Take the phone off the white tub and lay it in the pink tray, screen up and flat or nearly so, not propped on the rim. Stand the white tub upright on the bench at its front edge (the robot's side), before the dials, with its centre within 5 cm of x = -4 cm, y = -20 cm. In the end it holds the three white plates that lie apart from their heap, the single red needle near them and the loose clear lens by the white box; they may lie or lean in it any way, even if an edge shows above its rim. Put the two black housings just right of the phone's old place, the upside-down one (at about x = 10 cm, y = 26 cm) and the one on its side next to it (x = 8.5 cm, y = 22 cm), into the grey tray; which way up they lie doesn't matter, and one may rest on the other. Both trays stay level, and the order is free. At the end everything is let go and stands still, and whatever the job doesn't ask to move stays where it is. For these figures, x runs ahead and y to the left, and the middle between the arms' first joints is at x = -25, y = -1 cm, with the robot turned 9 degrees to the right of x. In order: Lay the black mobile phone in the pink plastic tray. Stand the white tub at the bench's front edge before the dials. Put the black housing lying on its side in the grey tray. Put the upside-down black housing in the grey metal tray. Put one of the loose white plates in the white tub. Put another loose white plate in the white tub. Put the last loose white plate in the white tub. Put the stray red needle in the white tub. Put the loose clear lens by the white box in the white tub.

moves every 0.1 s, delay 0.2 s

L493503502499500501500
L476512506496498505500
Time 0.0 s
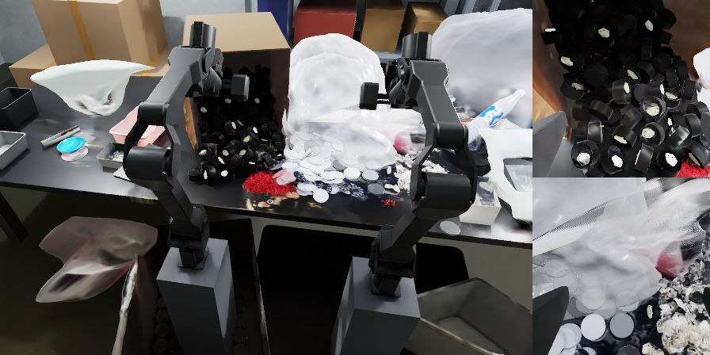C540 R579614451513566574599498484087 L464614468511566574599500485086

L455523509492497509500
L440530508490497510500
L436530502489497509500
L444526498490498506500
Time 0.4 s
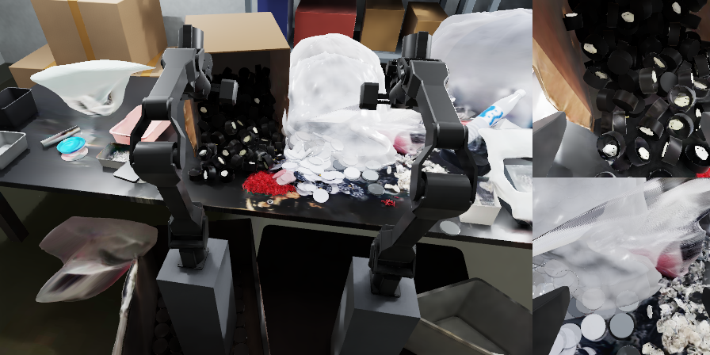C540 R579614451513566574599498484086 L455619470505571570599505488086

L464517497494499503500
L485506499
L498501500
hold
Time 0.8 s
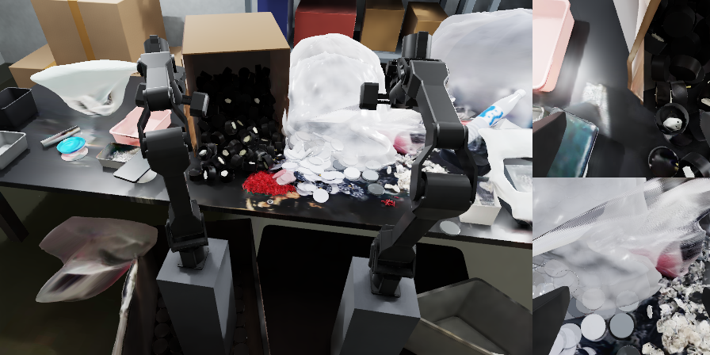C540 R579614451513566574599498484086 L433629469497580560599512489086

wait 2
L496502500499500501500
L489509499497502502500
L478516496494504502500
L468525492491506502500
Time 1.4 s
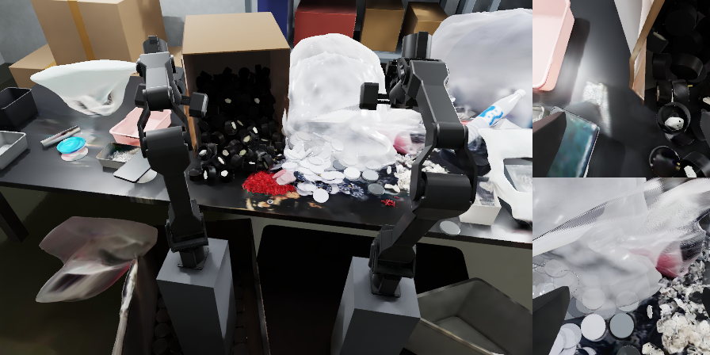C540 R579614451513566574599498484086 L432630469497580560599512489086

L461530488490507502500
L458533484490508501500
L456534479491508499500
L457533475493508497500
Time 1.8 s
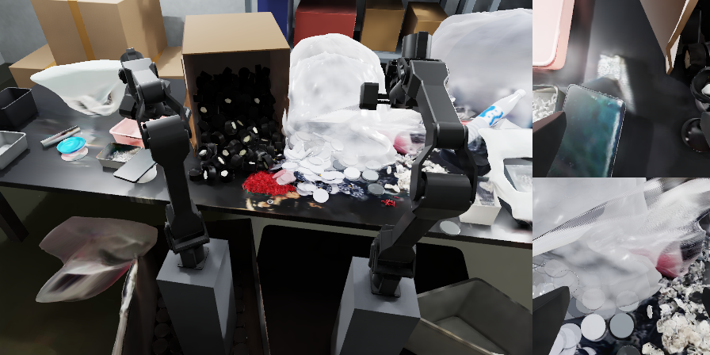C540 R579614451513566574599498484086 L421639466499586551597512481086

L461530474495508496500
L467527474497507495500
L474522477499506496500
L480516482500504497500
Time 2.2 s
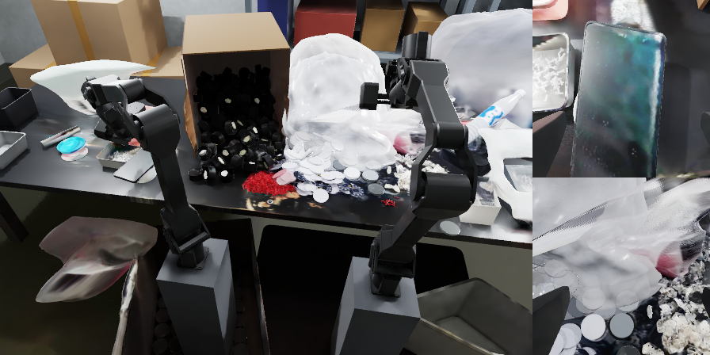C540 R579614451513566574599498484086 L403653455509591541595505468086

L489510489500503498500
L496504495
hold
hold
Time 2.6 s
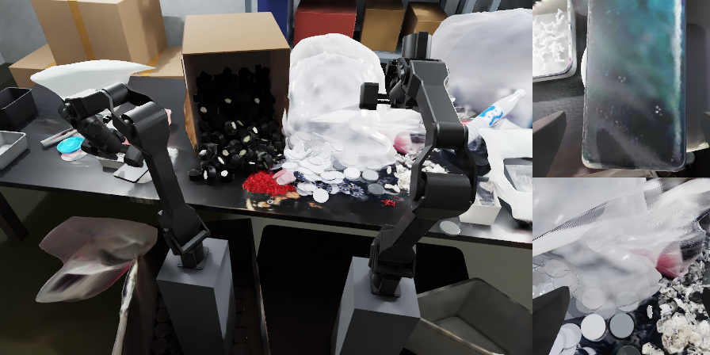C540 R579614451513566574599498484086 L396659449515590540593501463086

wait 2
L501504499
L501507499500501500500
L502508499
L501507499
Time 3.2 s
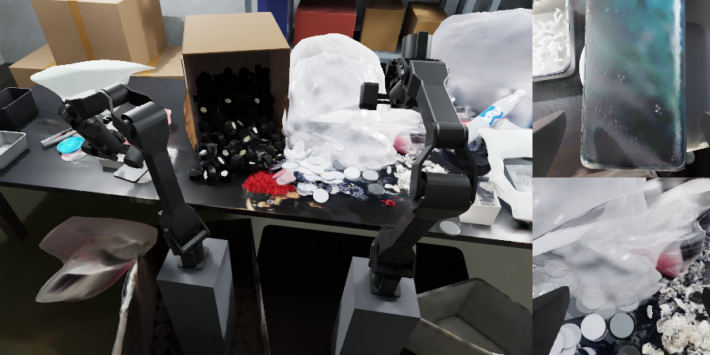C540 R579614451513566574599498484086 L397660448516590540593501463086

L501507499
L500507500
L500506500501501500500
L500506500
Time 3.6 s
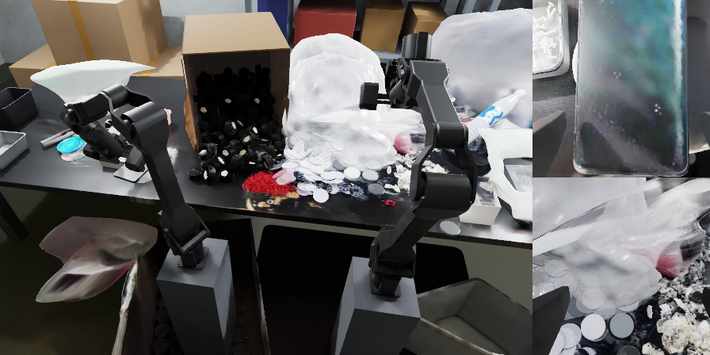C540 R579614451513566574599498484086 L397662448516590540593501462086

L501505499
L500504500
L500504500
L499505500
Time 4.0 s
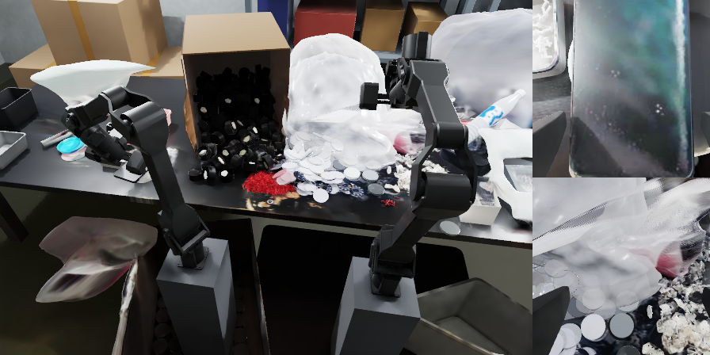C540 R579614451513566574599498484086 L397665448516590541592501461086

L500504500
L500504500
L500504500
L499504500
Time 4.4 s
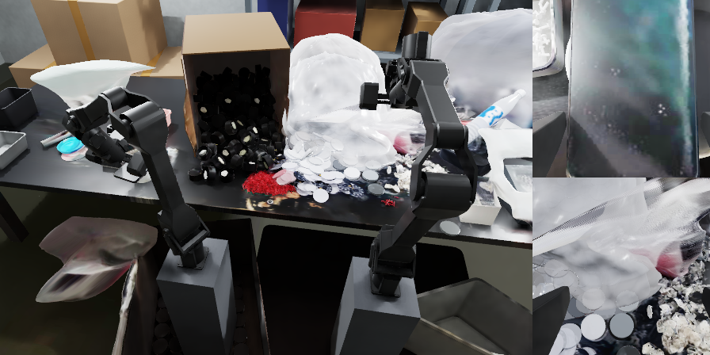C540 R579614451513566574599498484086 L397666448516590541592501461086

L499505500
L500505499
L500504500
L500502500
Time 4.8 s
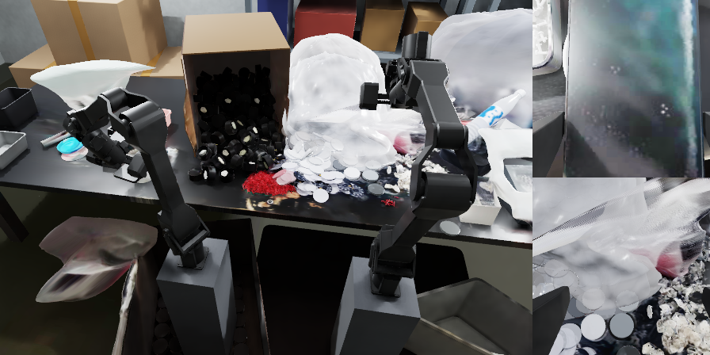C540 R579614451513566574599498484086 L397668448516590541592501461086

hold
hold
hold
L500500500500500500460
L500500500500500500460
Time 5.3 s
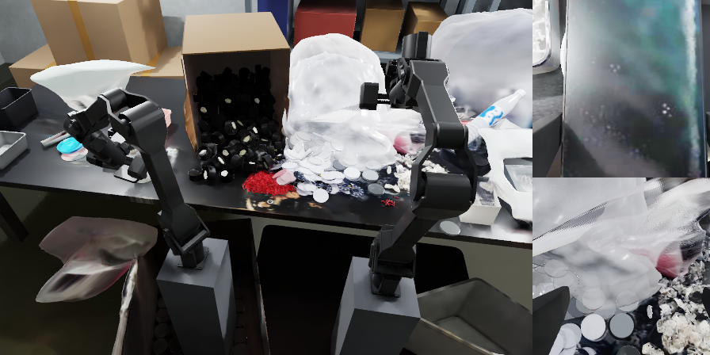C540 R579614451513566574599498484086 L397669448516590541592501461086

L500500500500500500460
L500500500500500500460
L500500500500500500460
hold
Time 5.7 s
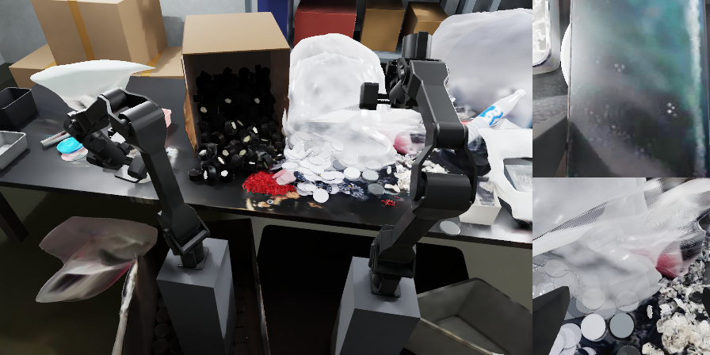C540 R579614451513566574599498484086 L397669448516590541592501461078

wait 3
L500490500
L500472500
L500466500
L500479500
L500494500
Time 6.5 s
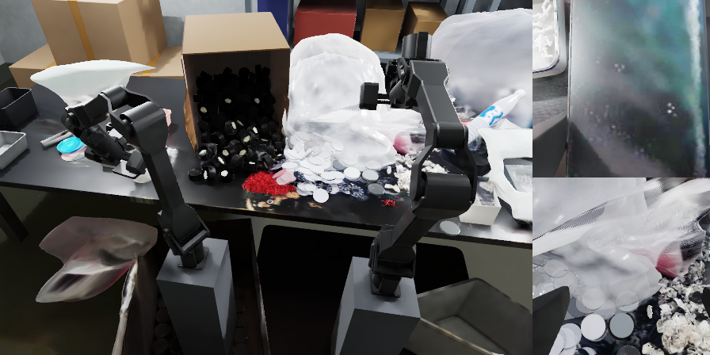C540 R579614451513566574599498484086 L397663448516590541592501461078

hold
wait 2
L497499505500499500490
L490498516499496500490
L482497533499492500490
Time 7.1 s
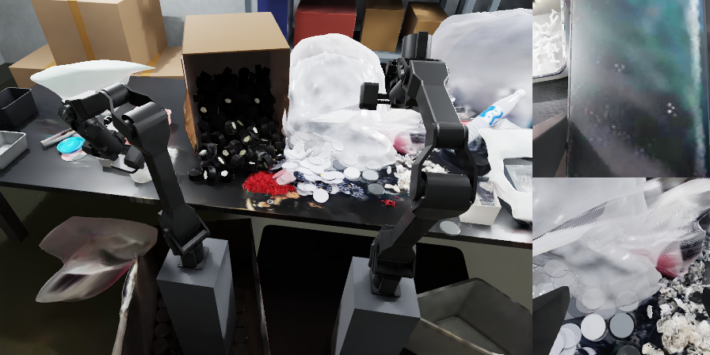C540 R579614451513566574599498484086 L397660448516590541592501461078

L476496547499488500490
L475497557500486501490
L477499563501485501490
L482502563502485500490
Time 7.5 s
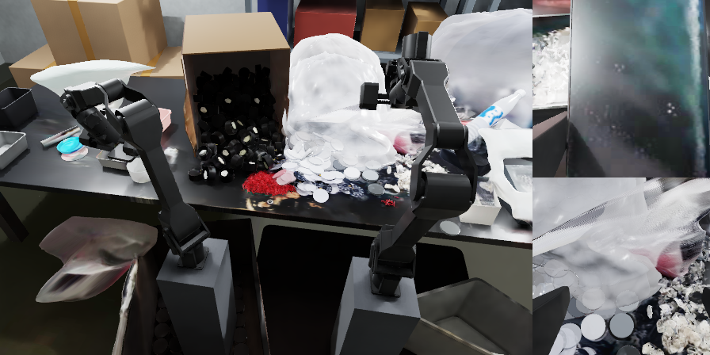C540 R579614451513566574599498484086 L390659462511591541596500472078

L487503557502486499490
L493503546502489499490
L497502529502493500490
L498500512501497500490
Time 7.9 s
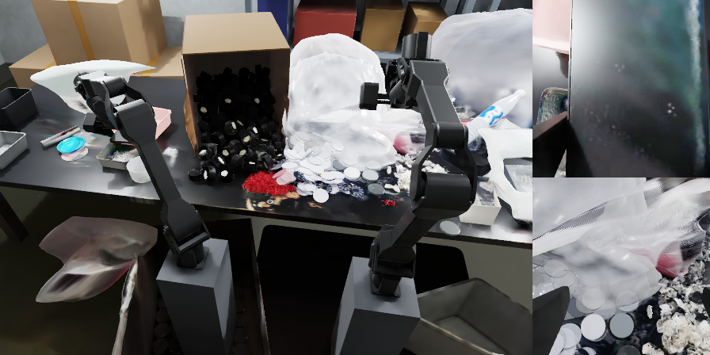C540 R579614451513566574599498484086 L383661485503590543600500492078

L498499503
L498498500
hold
hold
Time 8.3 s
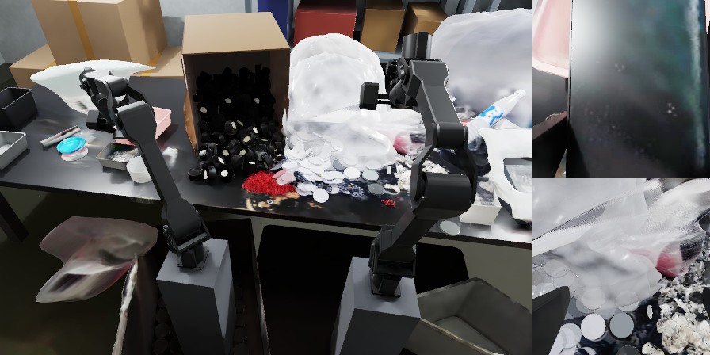C540 R579614451513566574599498484086 L382661490501590544600500497078

hold
L499500505501501501490
L498501517503505502490
L497502530504509503490
L497505538505512504490
L498506538506513504490
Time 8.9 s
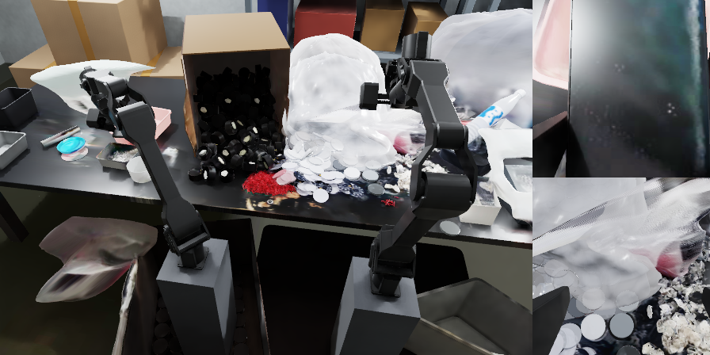C540 R579614451513566574599498484086 L381662495502589546600502493078

L500507532506511504490
L500504521504507503490
L500502509501503501490
L500499502
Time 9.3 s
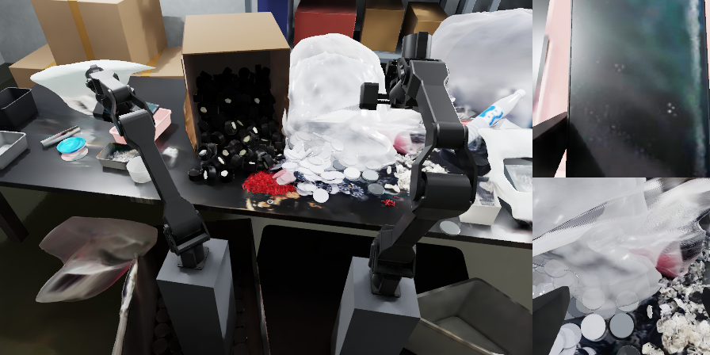C540 R579614451513566574599498484086 L381665508505585552597508477078

hold
hold
hold
L499511500498498500490
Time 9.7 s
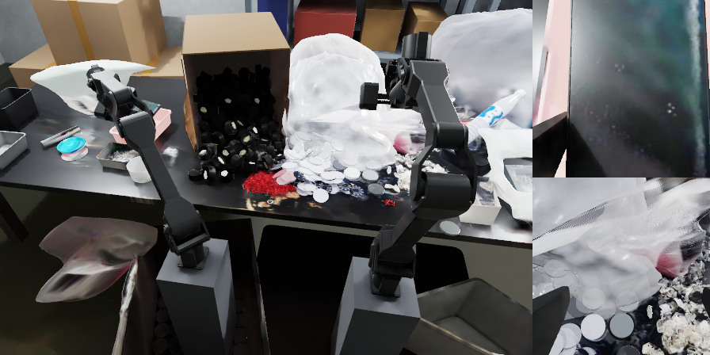C540 R579614451513566574599498484086 L381665509506585552597508476078

L498532499493493499490
L498538498491492499490
L500524498494495499490
L499505500
L498498500
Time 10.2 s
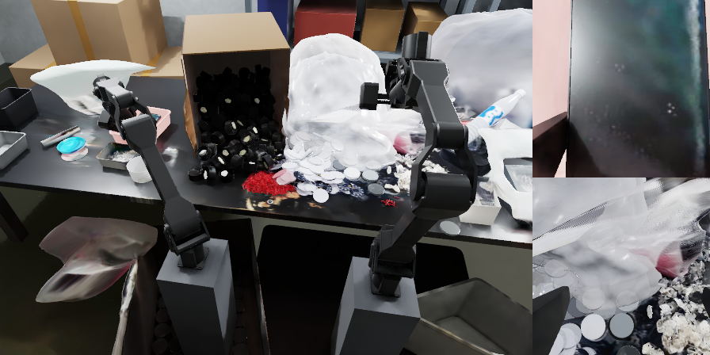C540 R579614451513566574599498484086 L381676509503589545598505482078

hold
hold
hold
L501500500500501500514
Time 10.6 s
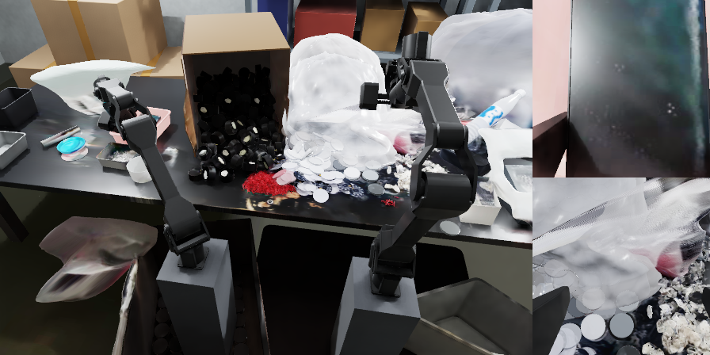C540 R579614451513566574599498484086 L381676509503589545598506483078

L500500500500500501509
L500500500500500500509
hold
hold
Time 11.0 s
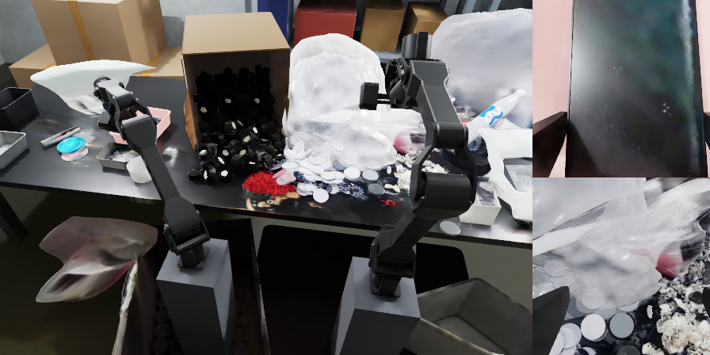C540 R579614451513566574599498484086 L381676509503589545598506482085

hold
hold
hold
hold
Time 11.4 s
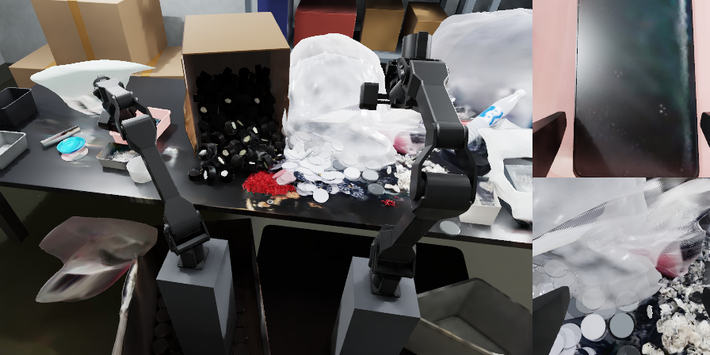C540 R579614451513566574599498484086 L380675509503589545598506482086

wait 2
L501490501502502501500
L502471502507506501500
L502465502509508501500
L501479501506505501500
L500495500
L501502500
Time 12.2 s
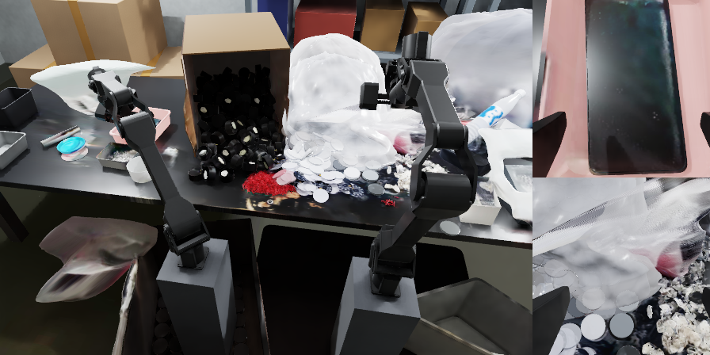C540 R579614451513566574599498484086 L381666510505585552597509476086

hold
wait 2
L501500499
L503498497499498499500
L505494494499496499500
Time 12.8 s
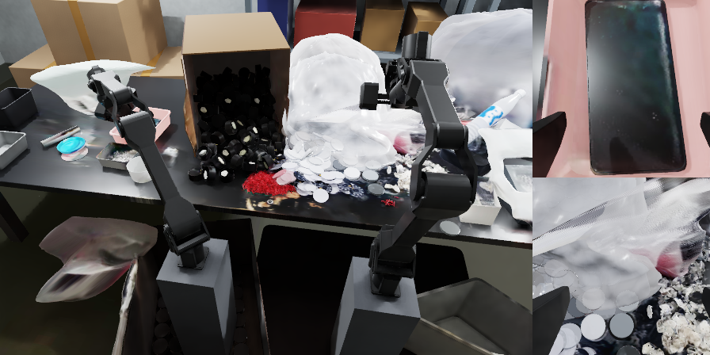C540 R579614451513566574599498484086 L381666510505585552596509475086

L508491491499495500500
L511489487498494500500
L514489482498492499500
L516489478498490499500
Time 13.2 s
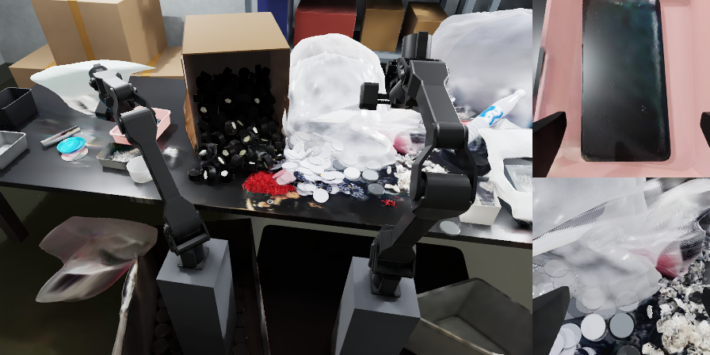C540 R579614451513566574599498484086 L383664507504586551598508480086

L519490475498489499500
L520490471498488499500
L521493468499488499500
L522496465499488499500
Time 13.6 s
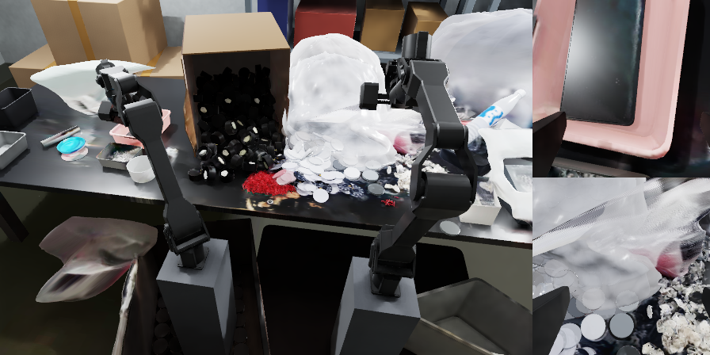C540 R579614451513566574599498484086 L390659498497587548600507494086

L522498462499488500500
L522501460499488500500
L522505460499488500500
L520506461500488500500
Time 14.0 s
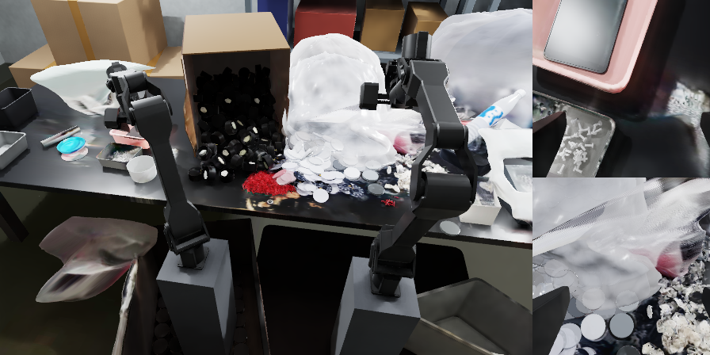C540 R579614451513566574599498484086 L399656484489588546599506511086

L518508463500489500500
L516509467501491500500
L514509471501492500500
L511508476501493500500
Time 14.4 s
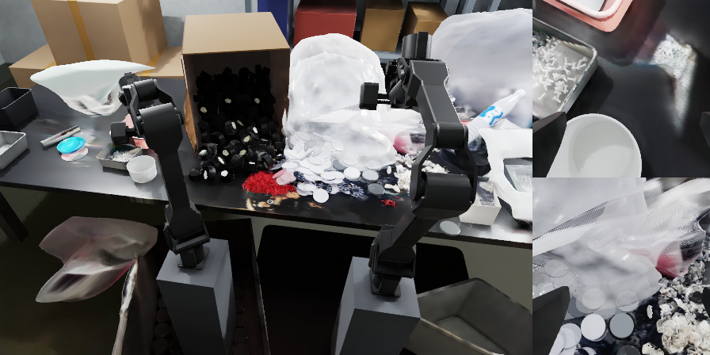C540 R579614451513566574599498484086 L406658470483588544597507524086

L508507482500495500500
L505505489
L502501496
hold
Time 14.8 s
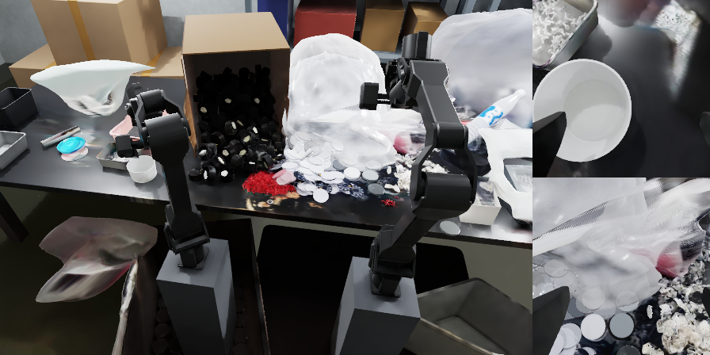C540 R579614451513566574599498484086 L411661460478588542594507534086

hold
hold
hold
L498504502500500500460
L497508504500500500460
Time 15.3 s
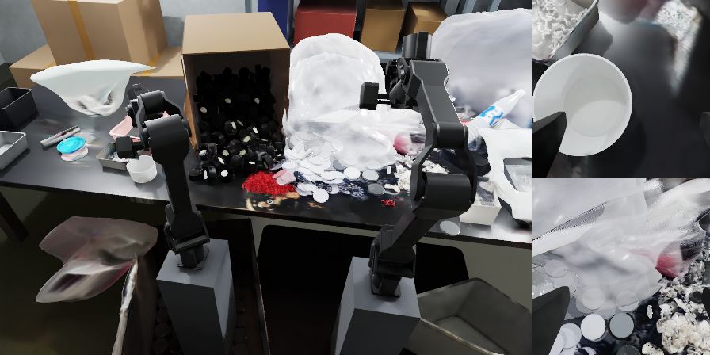C540 R579614451513566574599498484086 L411661459478588542594507534086

L498507503500500500460
L499506502500500500480
L498508503
L498508503
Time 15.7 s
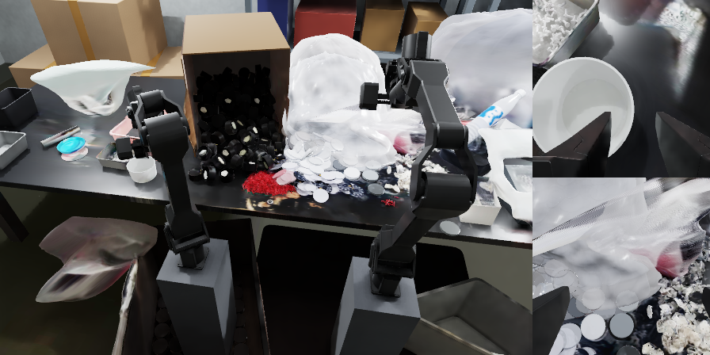C540 R579614451513566574599498484086 L410663460478588543594507534028

L499508502
L499507502
L500507502
L500506501
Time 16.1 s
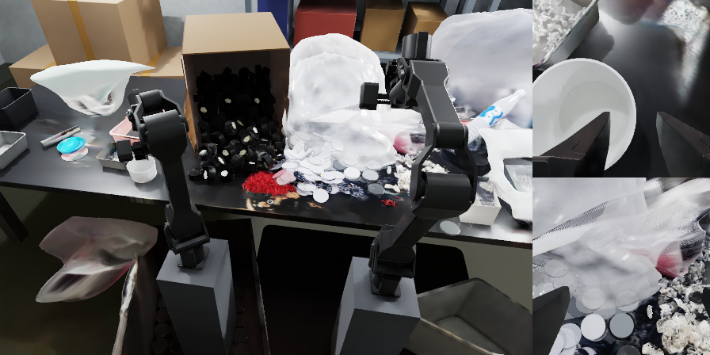C540 R579614451513566574599498484086 L409666462478588543594507535029

L500506501
L499506501
L500505501
L500505500
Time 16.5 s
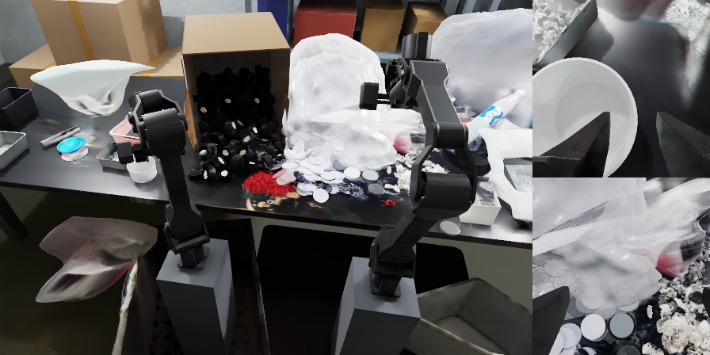C540 R579614451513566574599498484086 L409668462478588543594507535029

L500505500
L500504500
L500504500
L500505501
